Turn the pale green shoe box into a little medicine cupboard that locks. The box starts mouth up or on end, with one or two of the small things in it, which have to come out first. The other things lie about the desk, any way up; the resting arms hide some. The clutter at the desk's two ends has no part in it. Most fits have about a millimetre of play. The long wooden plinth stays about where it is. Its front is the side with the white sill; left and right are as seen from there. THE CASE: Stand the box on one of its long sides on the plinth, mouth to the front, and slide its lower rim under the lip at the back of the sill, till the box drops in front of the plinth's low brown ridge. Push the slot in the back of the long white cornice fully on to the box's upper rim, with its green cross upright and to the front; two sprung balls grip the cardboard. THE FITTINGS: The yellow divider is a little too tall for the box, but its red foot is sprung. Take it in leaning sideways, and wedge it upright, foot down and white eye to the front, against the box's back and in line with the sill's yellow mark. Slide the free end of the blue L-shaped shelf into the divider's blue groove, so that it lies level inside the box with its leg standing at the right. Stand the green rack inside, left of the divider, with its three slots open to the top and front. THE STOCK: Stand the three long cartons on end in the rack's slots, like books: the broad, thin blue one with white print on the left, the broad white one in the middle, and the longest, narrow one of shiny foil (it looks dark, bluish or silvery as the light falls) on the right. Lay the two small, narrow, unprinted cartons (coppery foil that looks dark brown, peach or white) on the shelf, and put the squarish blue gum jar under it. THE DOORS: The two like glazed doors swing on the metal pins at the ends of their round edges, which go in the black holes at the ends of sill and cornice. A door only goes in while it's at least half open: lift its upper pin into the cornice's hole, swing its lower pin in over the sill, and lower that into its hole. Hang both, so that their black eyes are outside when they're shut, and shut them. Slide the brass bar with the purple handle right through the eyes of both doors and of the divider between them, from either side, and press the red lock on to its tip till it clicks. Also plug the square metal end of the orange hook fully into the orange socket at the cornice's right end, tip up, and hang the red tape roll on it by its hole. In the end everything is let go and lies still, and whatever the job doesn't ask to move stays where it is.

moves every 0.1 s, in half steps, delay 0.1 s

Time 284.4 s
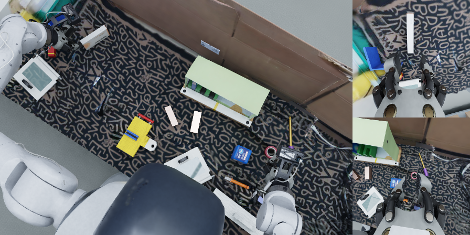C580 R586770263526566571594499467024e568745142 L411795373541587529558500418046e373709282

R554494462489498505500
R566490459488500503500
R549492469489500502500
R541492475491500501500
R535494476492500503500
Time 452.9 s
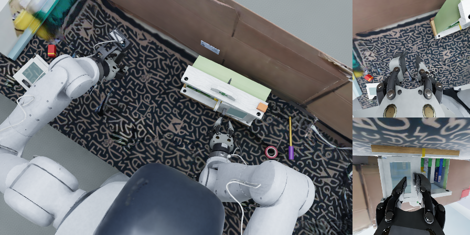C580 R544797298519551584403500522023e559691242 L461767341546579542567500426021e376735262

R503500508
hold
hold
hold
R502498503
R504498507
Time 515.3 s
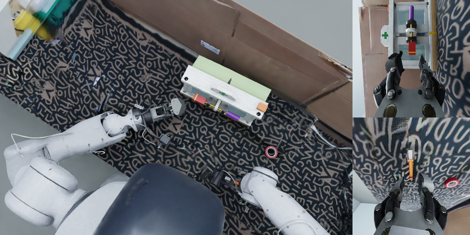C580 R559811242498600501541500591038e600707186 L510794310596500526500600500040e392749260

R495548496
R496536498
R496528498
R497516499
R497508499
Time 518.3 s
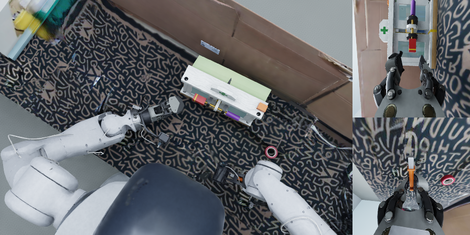C580 R564801246498600496540504591010e601703187 L507793312595502532501600490040e390748259

R527470540499500498491 L485488507487492498500
R534466543494500499491 L481488512483488499500
R542458556 L480486513480488498500
R526472538499500498491 L487490506487492498500
R526474538 L486488508488492500500
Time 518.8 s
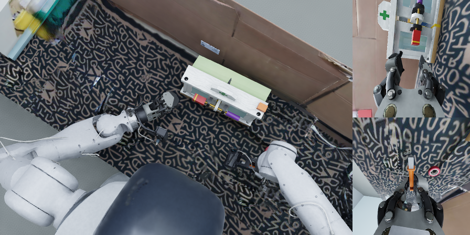C580 R572793256499600493540507591010e600698194 L503790315591507541503597475040e385745256

R530470545497502499491 L481488512483490499500
R538462557 L478484514482488497500
R523474540e490474532 L485492507487492498500
R522476543501502497491e489472535 L488490507487492498500
R527472551 L483488511481488500500
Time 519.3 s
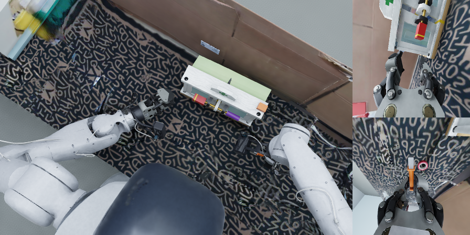C580 R578786266499600492542508591010e598694200 L499788317588512547507593463040e381742255

R532466560501502497491 L480484513481488500500
R521478541 L488488507490492499500
R517478543504502500491 L486488508489492497500
R519474554504502500491 L481488512482488497500
R522466566506504499491e477478543 L479484515480488498500
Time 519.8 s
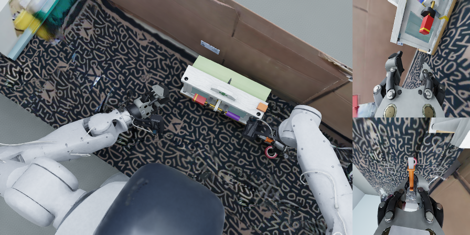C580 R585778280500600494544505590010e594691209 L494785321582520554513585448040e378739254

R514478545e482478532 L488488507488492500500
R513478544504502500491 L486488508488492500500
R513476555506502501491 L482488509483490499500
R514470569510502501491 L479484515480486498500
R507482545507500500491 L488490507487492498500
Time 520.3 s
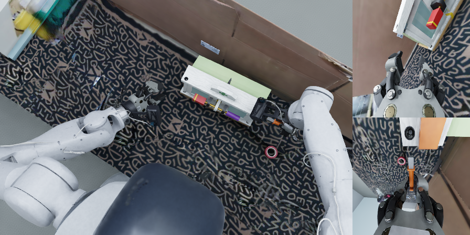C580 R589772292500600499545501589010e590688215 L490783323577528557518576438040e375737253

R501498516 L483484511485490498500
R497504502 L471482518473482498500
R496504500 L469474522470480497500
R496502500 L469476522470480497500
R497502499 L467474523471480499500
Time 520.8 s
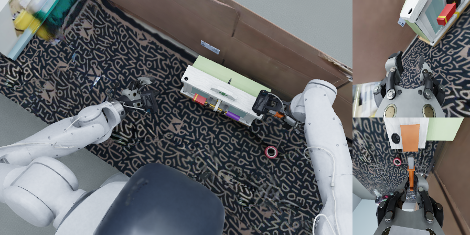C580 R589771294500600500545499589010e589688218 L483780328568541560529560425040e373734252

R497502499 L469474522471480499500
R497502499e494488506 L470474523470480497500
R498502501e494488506 L470474523470480497500
L468472524472480496500
L470472523472480496500
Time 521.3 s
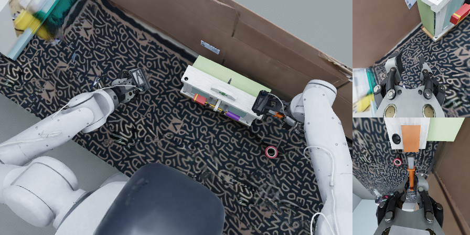C580 R589771294500600500545500589010e588687218 L474775332558559556544535418040e372733252

L469472526472478496500
L473468529472480496500
L485476521486488497500
L484480519489488497500
L478488514480486498500
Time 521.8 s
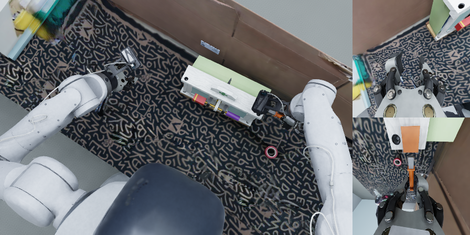C580 R589772294500600500545500589010e588686218 L468771336551570550557516419040e374734256

L479482520483488499500
L488488515493492500500
Re495488503 L491490512494494499500
Re496488505 L491494508490494499500
L489492512490492499500
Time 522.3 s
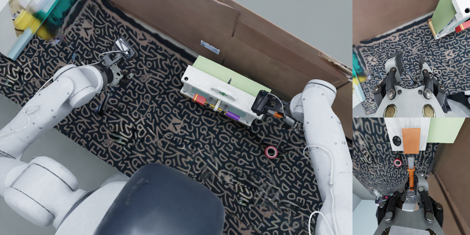C580 R589772294500600500545500589010e588686218 L464769339548575545563506423040e375735259

L489492512491492501500
L489492512493494500500
L489490509492494498500
L493494507493494500500
L497496507
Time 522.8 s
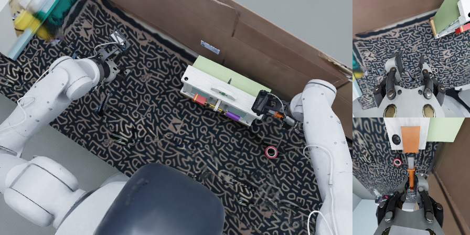C580 R589772294500600500545500589010e588685219 L461767341545579542567500426040e376734262

Le494490506
Le493490504
hold
hold
hold
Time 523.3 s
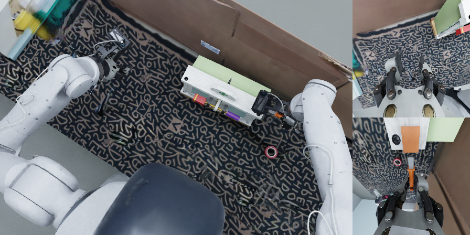C580 R589772294500600501545499589010e588685218 L461767341545579542567500426040e375733263

hold
hold
hold
hold
R502500499503500498491
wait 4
R497502502498500501491
R490502504497500502491
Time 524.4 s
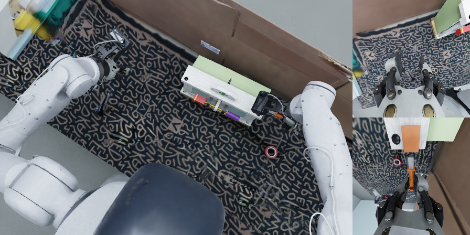C580 R589771294501600502545498589010e588685218 L461767341545579542567500426040e375733263

R489504505
R489506502
R489506502
R489504502
R488504503
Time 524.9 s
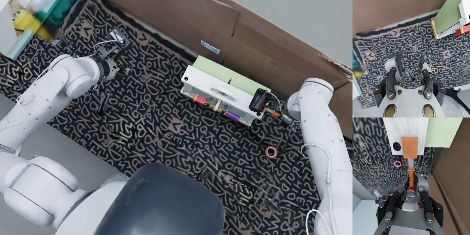C580 R587771296500600501545499589010e587685220 L461767341545579542567500426040e375733263

R486504504
R484504505
R484504505
R485502507e489492512
R487502506e489492512
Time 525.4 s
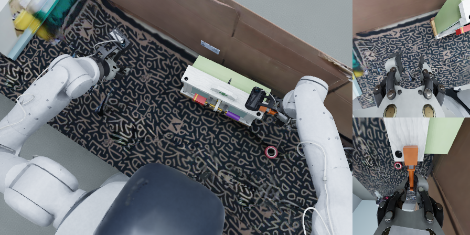C580 R583772297500600501545500589010e586685221 L461767341545579542567500426040e375733263

R492500505
R492502503
R494500501
R495500503
R497500502
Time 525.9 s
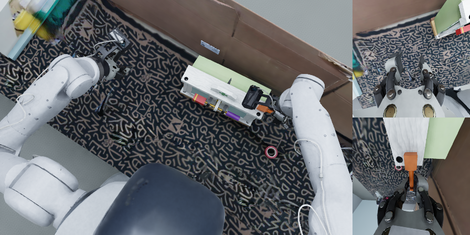C580 R582772298500600500545499589010e584684223 L461767341545579542567500426040e375733263

R496500500
R496500500
R496500500
R496500500
R496500500
R496500500
hold
hold
hold
R500500500
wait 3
R500500500500500500519
R500500500500500500519
R502500499500500500514
hold
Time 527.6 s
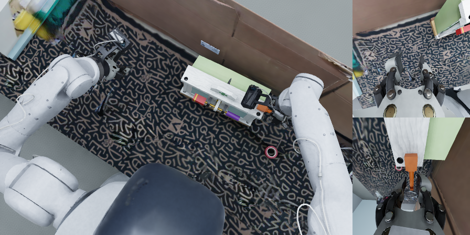C580 R581772298500600500545500589027e584683223 L461767341545579542567500426040e375733263

R504500500
R504500500
R506500499
R506490499
R508478497
R508462497
R510452496
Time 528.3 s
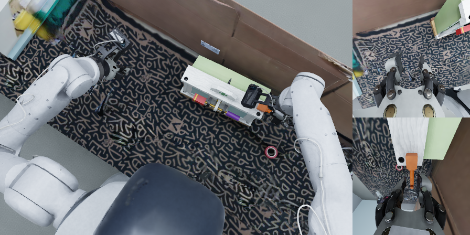C580 R580767298499600500545500589027e584681223 L461767341545579542567500426040e375733263

R511440498
R511434498
R512460500
R510488501
R508502497
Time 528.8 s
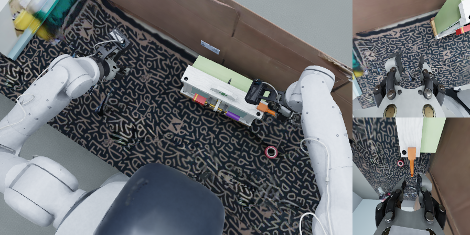C580 R581756298499600501545500589027e583675221 L461767341545579542567500426040e375733263

R508502497
R508502497
R508502497
R505500497
R503500498
hold
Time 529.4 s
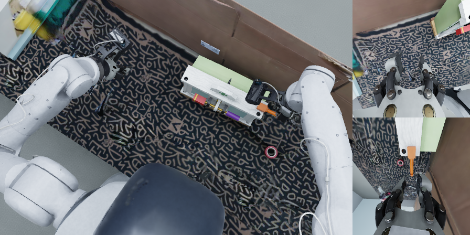C580 R581756298500600500545500589027e584675220 L461767341545579542567500426040e375733263

hold
R494510471498500497500
R487520445497498495500
R486522436495496496500
R491528440495496496516
R492536441494496494516
R491540444494498494510
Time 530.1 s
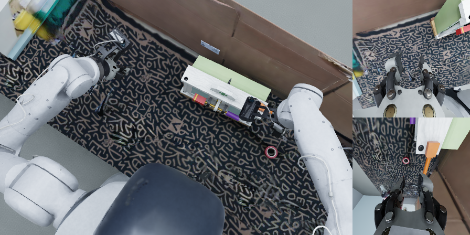C580 R578765283506600496542501591042e589675214 L461767341545579542567500426040e375733263

R499548456496498493523
R507560462494496494521
R506566464492496495512
R509568473494496494514
R513572483496494493513
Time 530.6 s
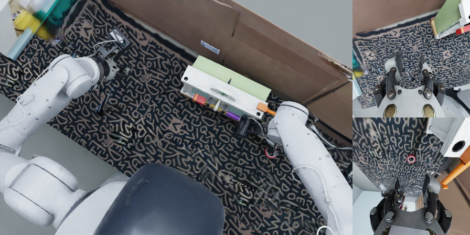C580 R581779275513599493539502592070e590680213 L461767341545579542567500426040e375733263

R516568488496496493508
R515568491496496493500
R517568494499494494500
R514564492497496495500
R507542493
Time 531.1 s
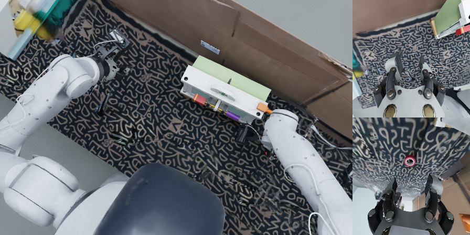C580 R585795274520598491535501594075e590688216 L461767341545579542567500426040e375733263

R503534493499498498500
R505532492501496497500
R502532487500496496500
R501526490
R497522492
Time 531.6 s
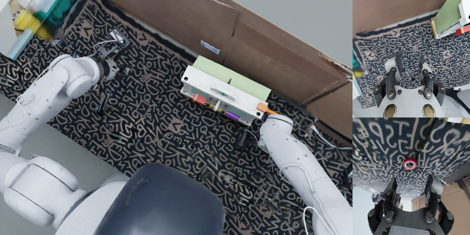C580 R586801272523597492533500594075e590692217 L461767341545579542567500426040e375733263

R500518496499498498500
R501516494
R500516496
R501514494500498500500
R501514494
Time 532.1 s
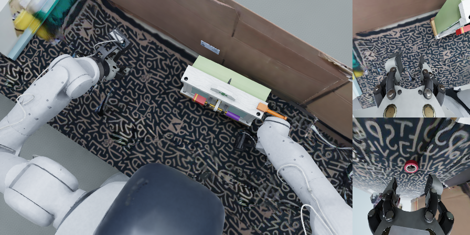C580 R587805271524597492531500595075e589694217 L461767341545579542567500426040e375733263

R500510496
R500506496
R500502500
hold
R505524497
R510548494
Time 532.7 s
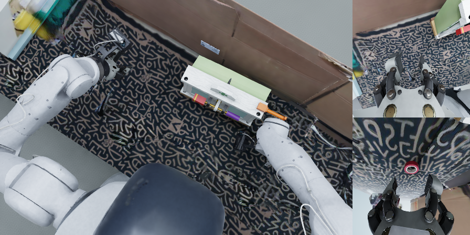C580 R587807271524597493531500595075e589696217 L461767341545579542567500426040e375733263

R511554491499502498500
R509546492
R504534495
R504528495
R501516497
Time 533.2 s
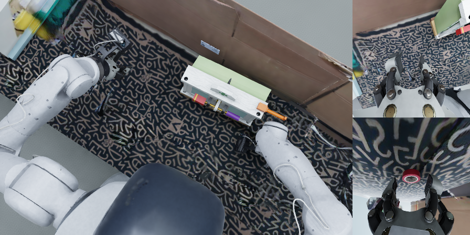C580 R590817270525597492532500595075e588702219 L461767341545579542567500426040e375733263

R499506498
R500502500500500500460
R500502500500500500460
R500502500501500502460
R497502499501498502460
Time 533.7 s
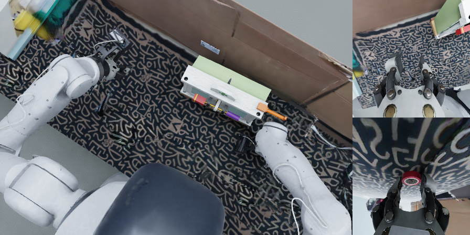C580 R590818270525597492532500595048e588702219 L461767341545579542567500426040e375733263

R499502498500500500460
R499502498500500500460
R500478500
R500454500
R504440502
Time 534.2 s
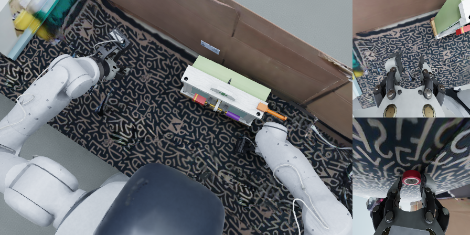C580 R590812269525596492531500595048e589700218 L461767341545579542567500426040e375733263

R502442503
R502466503
R502488503
R500498500
hold
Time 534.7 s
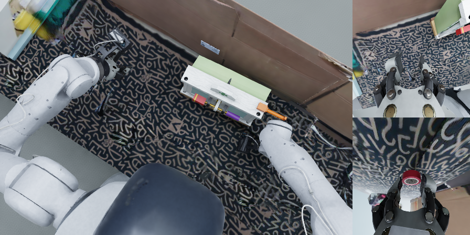C580 R589806270523597493531499595048e592694212 L461767341545579542567500426040e375733263

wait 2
R501472509511502514490
R502448515521502527490
R512436519525504529490
R509440515525504529490
R509442515525506529490
R509444515525506529490
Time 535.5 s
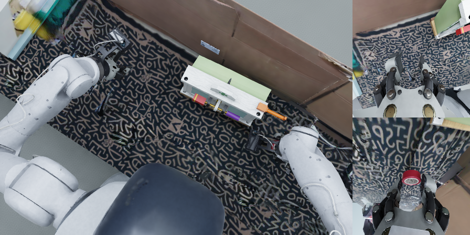C580 R590792274496599514534488593048e598690198 L461767341545579542567500426040e375733263

R509448518526504526490
R509450518526504526490e512490448
R508454516527504528490e508492453
R516458514526506526490
R517462516526506526490
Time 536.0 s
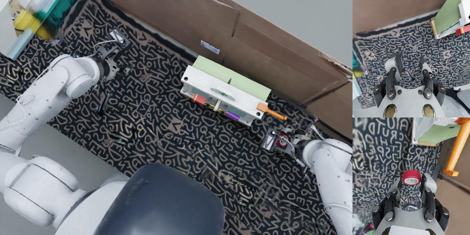C580 R591779280472588538541475588048e601689185 L461767341545579542567500426040e375733263

R513464518527504525490
R511472517526504524490
R511474517528504523490
R510480520529502524490
R512486519529502524490e501516497
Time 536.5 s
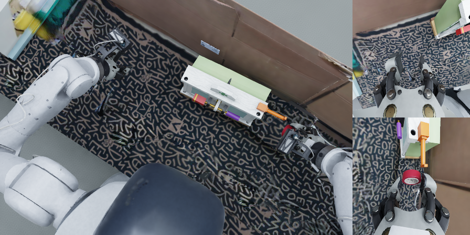C580 R592770286455566560550463578048e602693180 L461767341545579542567500426040e375733263

R512494519527502521490e500518507
R507504515521500515490
R502508511516498511490
R500508512514498508490
R503510512511498507490
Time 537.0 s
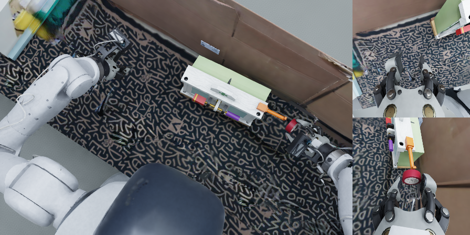C580 R594769289448549570554455571048e602698181 L461767341545579542567500426040e375733263

R500510512511498507490
R502510511512498509490
R501512509512498509490
R501512506507500503490
R497508502
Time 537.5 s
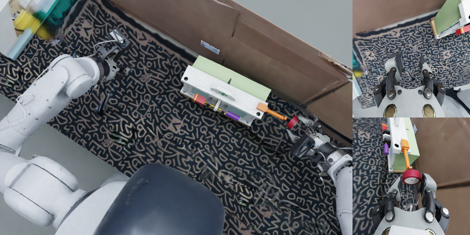C580 R595771292445538574556451567048e601702185 L461767341545579542567500426040e375733263

hold
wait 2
Re500498500
R498502501499502498490e501496497
Re502494496
Re501496497
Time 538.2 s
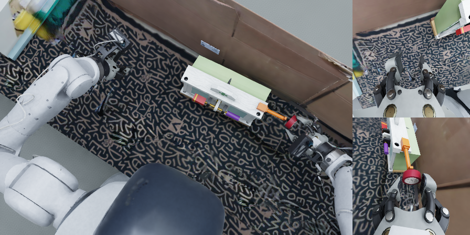C580 R594771292446539574556451567048e601702185 L461767341545579542567500426040e375733263

hold
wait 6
R494500501501498502490
R487500506503494501490
R484502508504492502490
R482502509502492503490
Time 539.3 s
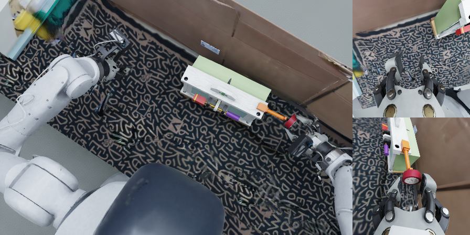C580 R592770293443537573555450568048e601702187 L461767341545579542567500426040e375733263

R482504509502492503490
R480502510503490505490
R482504509503490505490
R482504509503490505490
R480504510502492503490
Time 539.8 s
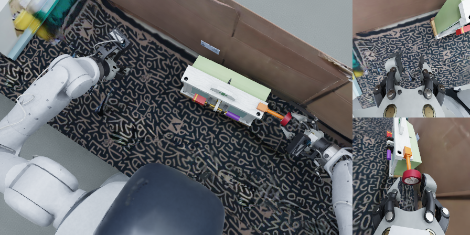C580 R589770295436532570551450570048e600704192 L461767341545579542567500426040e375733263

R477504512501496502490
R474504511502496503490
R476504510502494503490
R482508509502494503490
R488512507
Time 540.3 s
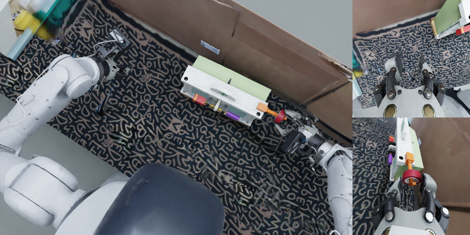C580 R584771297433529568549450571048e598707196 L461767341545579542567500426040e375733263

R490514504501496502490
R490512504502494503490
R493510504
R494506501
R496502500500500500518
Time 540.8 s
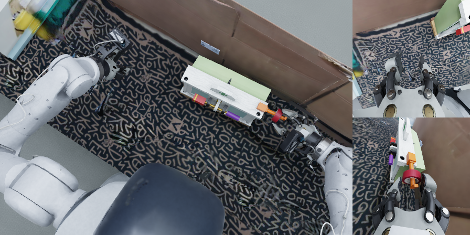C580 R583773298430528566548450572048e597709199 L461767341545579542567500426040e375733263

R497502499500500500518
R500500500500500500515
hold
hold
hold
